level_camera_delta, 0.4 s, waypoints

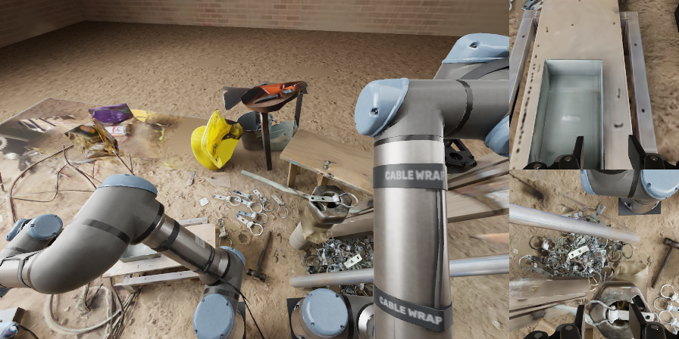R 336 429 345, 0 100 0, -100 0 -3, 44. L -588 857 350, 59 81 8, 14 0 -99, 44. Camera 1090, -2 73 68, 100 3 0

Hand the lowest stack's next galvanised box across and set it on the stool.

R588524370500574500501 L500500500500500500499
